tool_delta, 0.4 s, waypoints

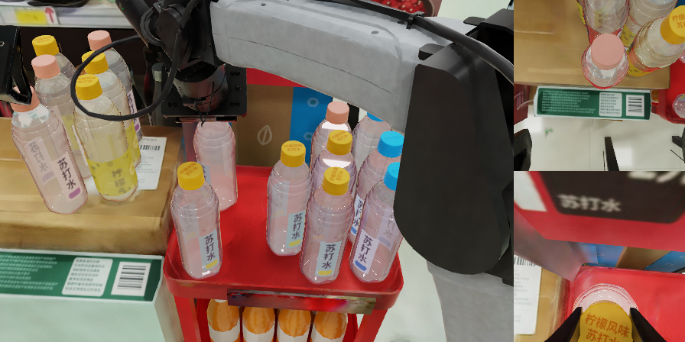R -61 359 495, 0 78 62, 100 -1 1, 30. L -281 245 362, 0 88 47, 100 -1 2, 98. Camera 551, 1 70 72, 100 -1 0

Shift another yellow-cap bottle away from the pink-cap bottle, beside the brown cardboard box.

R500500500500500500492 L500500500
